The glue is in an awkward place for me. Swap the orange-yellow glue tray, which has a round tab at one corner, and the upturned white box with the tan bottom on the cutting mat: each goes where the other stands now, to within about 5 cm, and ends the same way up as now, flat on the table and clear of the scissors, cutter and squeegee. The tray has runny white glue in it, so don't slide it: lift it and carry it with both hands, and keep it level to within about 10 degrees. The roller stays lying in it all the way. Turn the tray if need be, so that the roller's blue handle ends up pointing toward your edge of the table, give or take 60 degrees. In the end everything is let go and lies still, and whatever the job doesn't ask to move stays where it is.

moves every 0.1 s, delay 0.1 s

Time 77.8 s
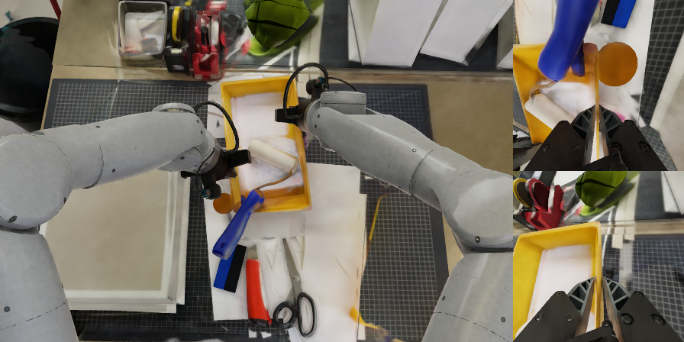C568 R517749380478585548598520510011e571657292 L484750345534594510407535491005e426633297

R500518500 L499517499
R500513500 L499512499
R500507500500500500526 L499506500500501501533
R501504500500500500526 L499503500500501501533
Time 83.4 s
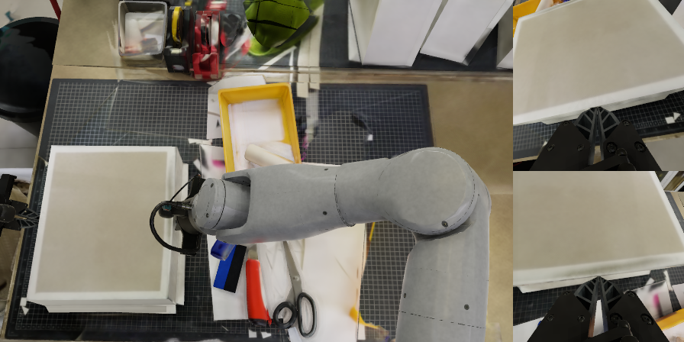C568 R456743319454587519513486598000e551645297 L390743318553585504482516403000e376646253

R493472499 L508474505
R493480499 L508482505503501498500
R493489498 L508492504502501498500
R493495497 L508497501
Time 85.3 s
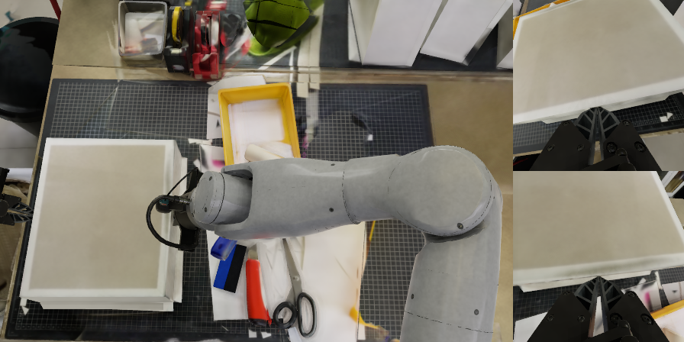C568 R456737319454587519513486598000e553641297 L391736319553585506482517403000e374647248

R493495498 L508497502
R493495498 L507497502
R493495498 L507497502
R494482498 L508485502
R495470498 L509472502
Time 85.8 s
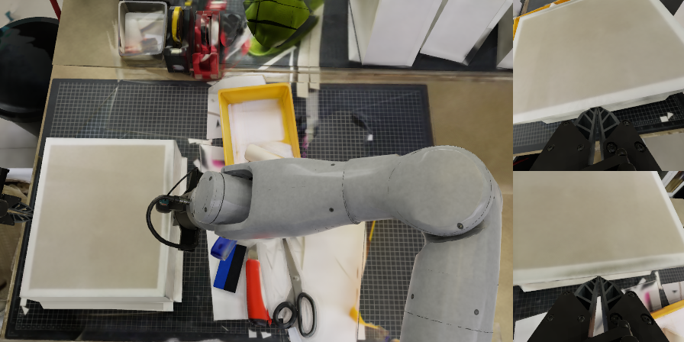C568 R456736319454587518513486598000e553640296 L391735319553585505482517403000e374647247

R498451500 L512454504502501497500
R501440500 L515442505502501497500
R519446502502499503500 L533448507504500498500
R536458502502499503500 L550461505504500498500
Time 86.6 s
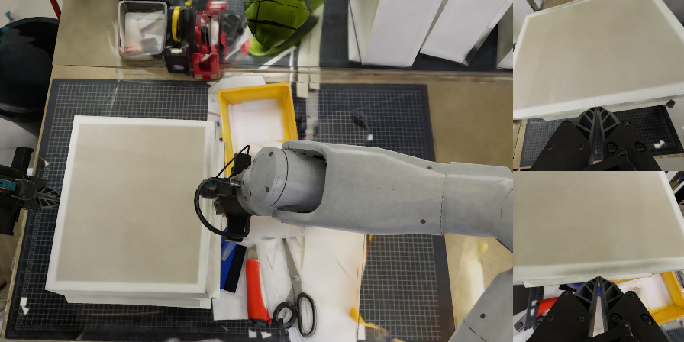C568 R481714318455587517510486598000e578628282 L415712319553584508486518403000e372657238

R554493501500500503500 L568498493
R554492501500499504500 L567499491499502499500
R553492500500499504500 L567500490
R553493500500499504500 L567500489499502499500
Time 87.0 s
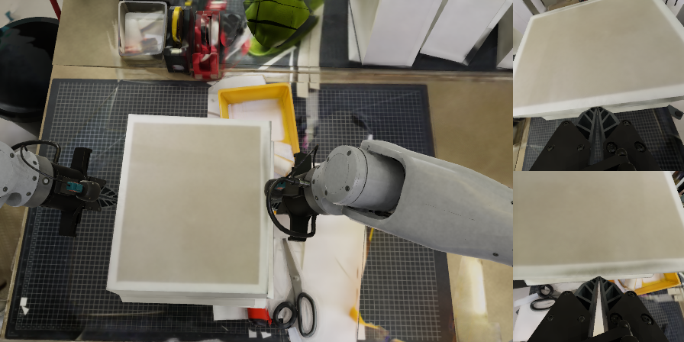C568 R505714317455588517509486599000e595630266 L440712318554584511488520403000e373647243

R552493499501499504500 L566500489e514467533
R553494499501499504500 L567500489499502499500
R553494500500499504500 L568500490
R553494500500499504500 L567499489499503499500
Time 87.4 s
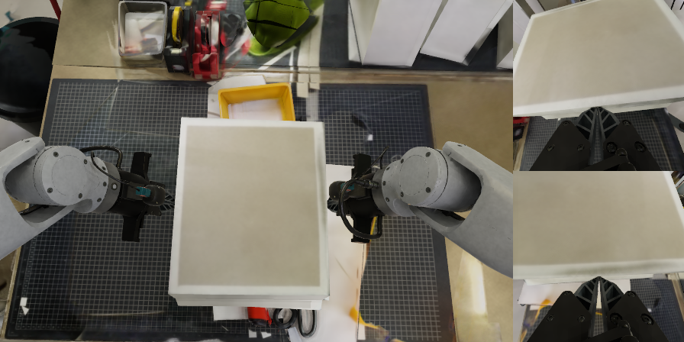C568 R530713317454587516507486599000e606637249 L464712317553584512491520402000e380633256

R552494500500499504500 L567499490499503499500
R552494500501500504500 L567499490
R552495500501500503500 L567498491500502499500
R552496500500499503500 L567498491e539497543
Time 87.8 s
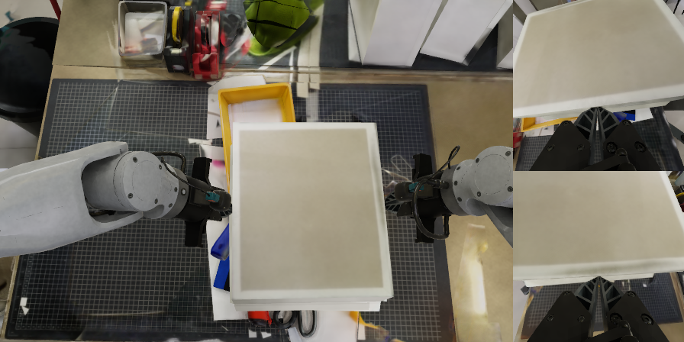C568 R554713316454587515506486599000e612648235 L489712314553584511492518402000e393625272

R552499500500499503500 L567499492e542502542
R553501500500499503500 L568500494500502498500
R549513499500499503500 L564511495
R547524500 L561521495
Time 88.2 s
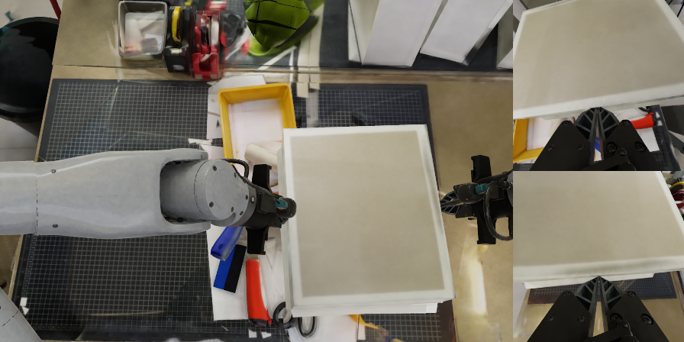C568 R578713316453587515504486599000e612654230 L512714312552585512492518402000e411625287

R540536497499499502500 L555532493500501498500
R537542498 L551537494
R527547497 L541542494
R519549496 L533543496
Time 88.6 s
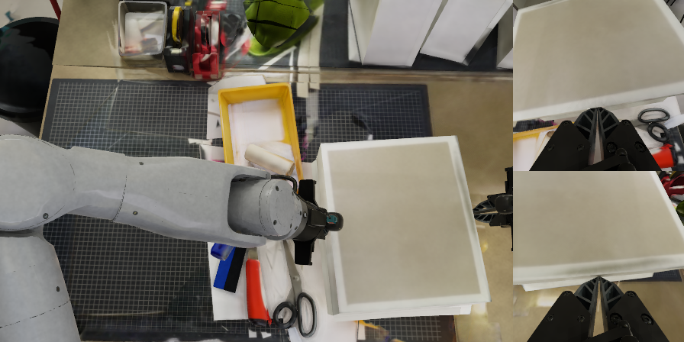C568 R596728316452586516504484599000e612653233 L530729310552585512493518402000e430633298

R506539495498498501500 L520534497e531512508
R498530494497498501500 L512523497e525501503
R493518497 L507512501
R493513497 L507506502
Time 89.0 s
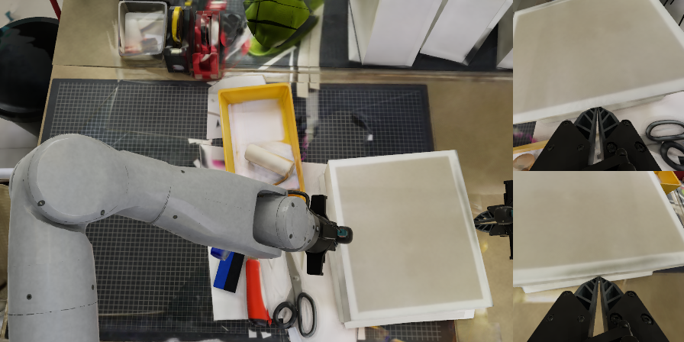C568 R601742315452586515504485599000e611649241 L535743308552585511492517402000e440639301

R495506499 L504500500e510491498
R498501499 L501497499e509485497
R503499500 L495496499
R509500502 L491497499
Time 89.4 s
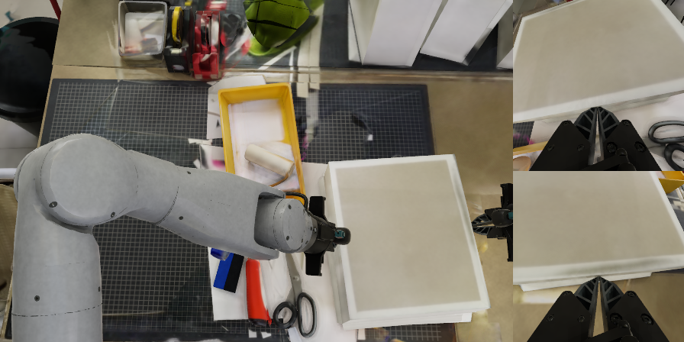C568 R601744314451586513503486599000e610649243 L535744308554584511492518402000e443637301

R508501501 L492499500
R503501499 L496500500e502494498
R499501499 Le504495499
hold
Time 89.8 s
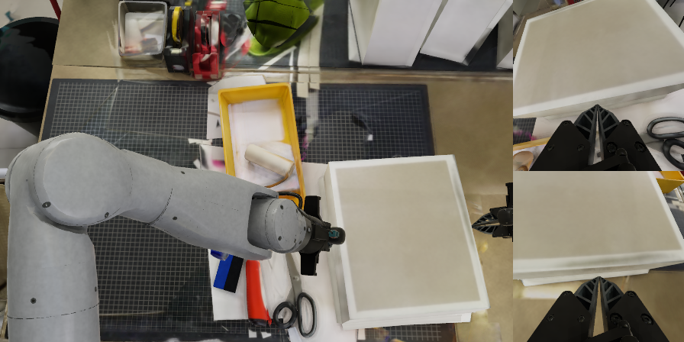C568 R603744315450586513503486599000e610649245 L533744308554583511492518402000e442635300

hold
hold
R507490501501499500500 L495494499
R515480502501498499500 L490488499
R511458508506492496514 L482479503503505501514
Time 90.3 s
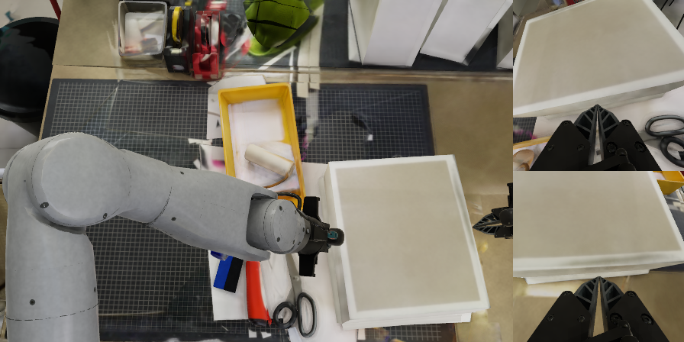C568 R604742314450586512501487599000e610648244 L532742308554583511492518402000e441633299

R501441510509485494507 L476473506505510503506
R485431518513481494514 L472473515506514504509
R476433521513480494509 L471476521507516504505
R459455528513479493521 L468481526508516504520
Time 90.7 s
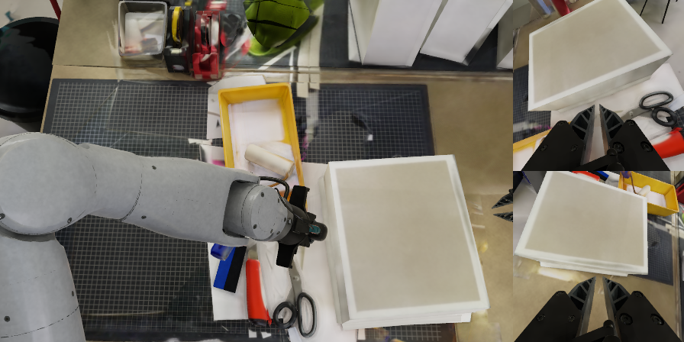C568 R603720318456589511478478595013e611646240 L523733311552585507474524406009e435623295

R447477534513479492516 L466484527508517504516
R439499533510477491517 L465488528508516504520
R440511532509477491509 L465489528508516504512
R439517531509477491505 L465490526508516504509
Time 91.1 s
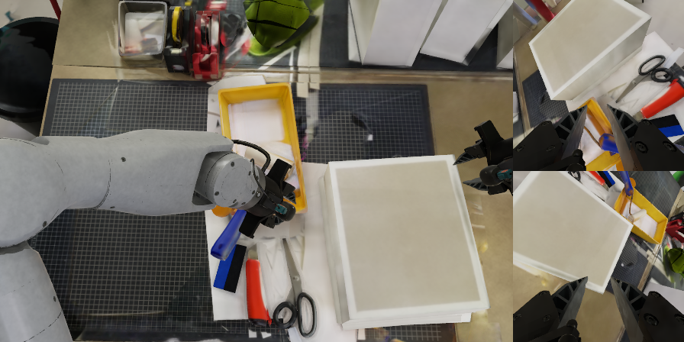C568 R584712333463592516449466579036e607639247 L510728321549587503449532420033e429617291

R439517531509478491500 L465489527508516504500
R438517531509478491500 L465490526507517504500
R438518532509478490500 L465491527508517505500e486502497
R438518533509478490500 L465497527508516505500e487507500
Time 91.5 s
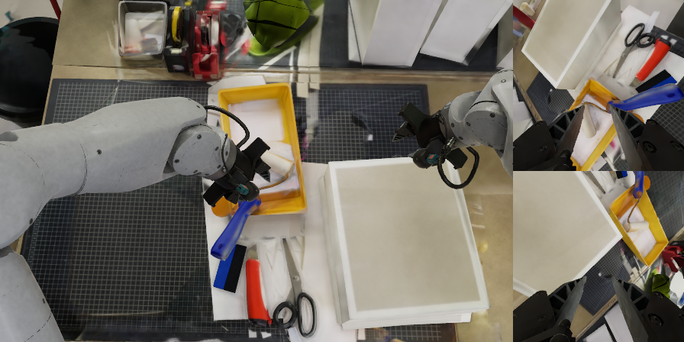C568 R561718348470594519423465554039e598633264 L496724331545590501429536440039e426616288

R437518533509478491500 L467503525507516503500
R438519533510478491500 L470517521506517504500
R438520533510478491500 L474528518507516504500
R442530529509478492500 L482537511506517504500
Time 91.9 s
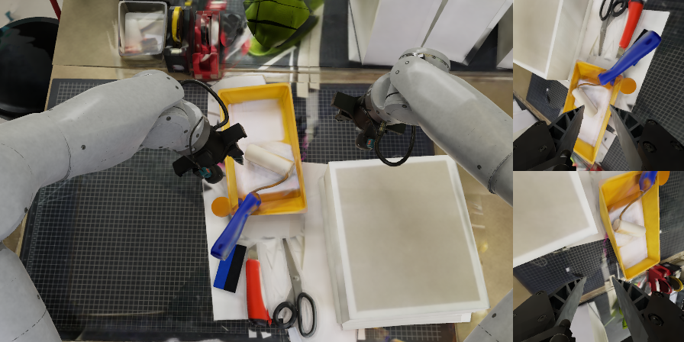C568 R538725363477594525407471523039e582634282 L484727341540592501414538465039e422620290

R447540526509478492500 L486540507506517505500
R463545516507483493500 L491535504505513504500
R474543509505488495500 L493529502503510502500
R489526503502494497500 L496516501501505501500
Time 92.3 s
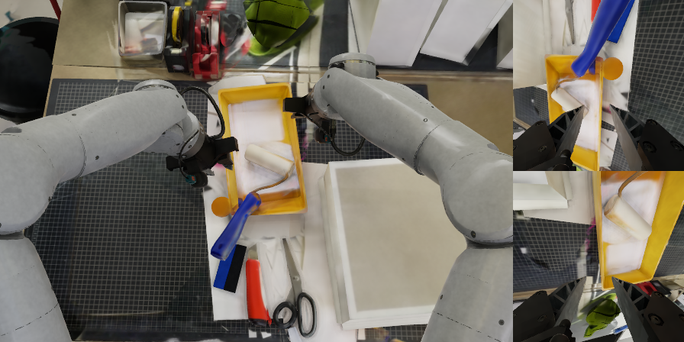C568 R521738374479593531402480494039e567642293 L479741345535594501407535488039e424627295

R496511499 L498506500
hold
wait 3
R499508500 L503508498
R497516498 L505516496
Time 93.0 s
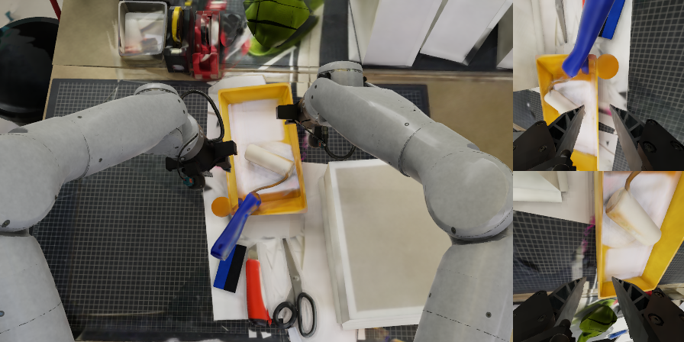C568 R519743374480593531402482490039e563646295 L478744345535594501407535490039e425630296

R495526498 L508525496
R494530500 L510529499
R495528500 L510525499
R495523500 L508520499
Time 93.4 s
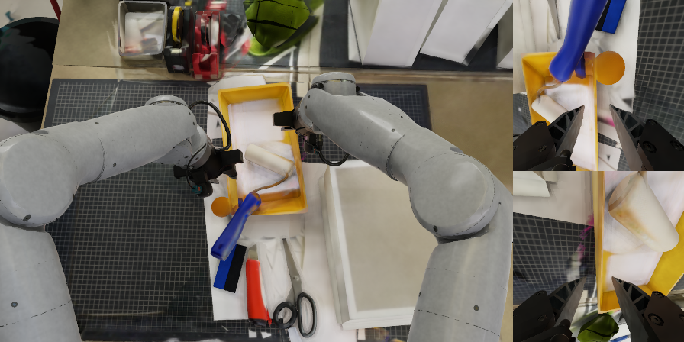C568 R517753374480593531402482490039e561651296 L481753344535594501407534490039e427635298

R497512500500499500461 L504511500500500500461
R499504499500499500461 L501504500500500500461e506501502
R500500500500500500475 L501500501500500500475e505498501
R500500500500500500489 L499500501500500501494
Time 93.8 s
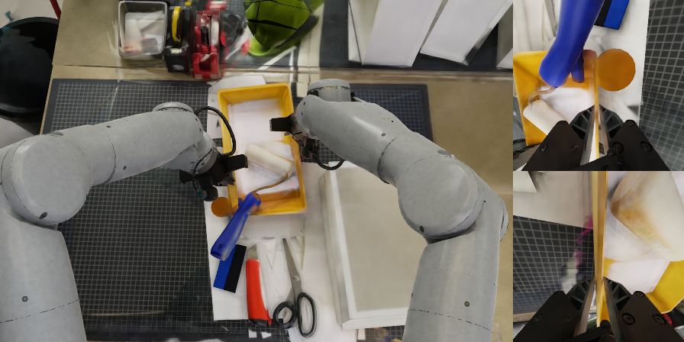C568 R516757374480593531402482489012e558654297 L483757344535594500407535490006e430638300

R500500500500500500489 L498500501
R500500500500500500489 L498500501
hold
R500494500 L499494501
R500488500 L499488501
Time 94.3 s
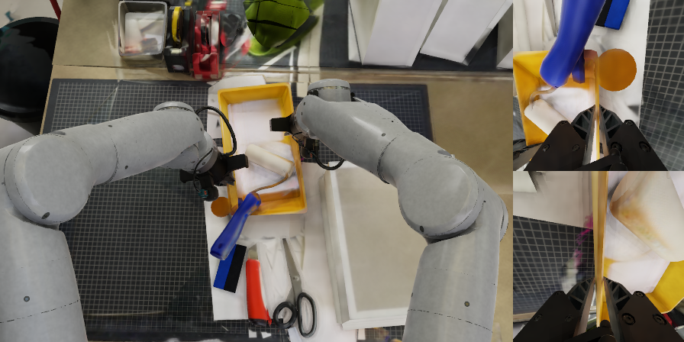C568 R516757374480593531402482489012e559654297 L483756344534594500407534490005e430638300

R501477501 L500479501
R501471502 L500472502
R501479503 L501481503
R502490503 L501492502
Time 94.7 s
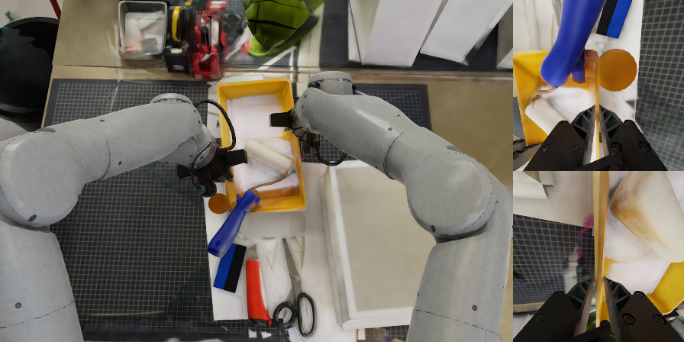C568 R516750374480593531402482489012e560650296 L483749344534594500406534490005e429633298

R502498500
R501498501
R501498502
R501498502
R501498501
R501499501
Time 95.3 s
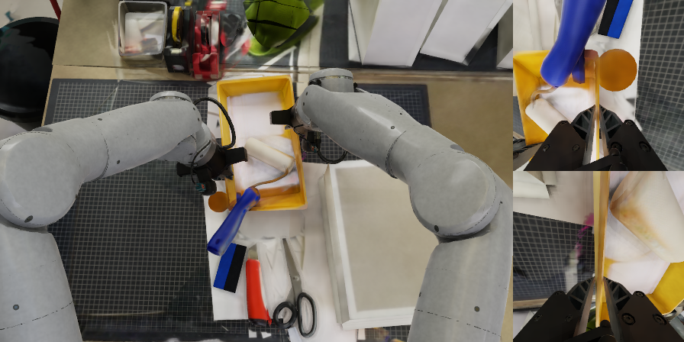C568 R516749374480593531402482489012e560648296 L483748344534594500406534490005e429632297

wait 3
R492495495 L492496495
R483491490 L483492489500499500496
R468490482500498500490 L470490480
R459491477 L462492474500498500496
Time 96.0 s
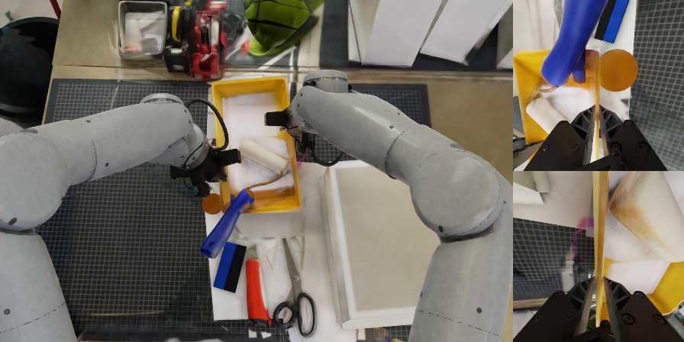C568 R511746371480593531402482490012e560647296 L478746341534594501407534490005e424629295

R454495473501497500490 L457496470
R453497473501496500490 L457498469499497500496
R453499472500496499490 L457499468499497500496
R453499473500497499490 L457500469e461497470
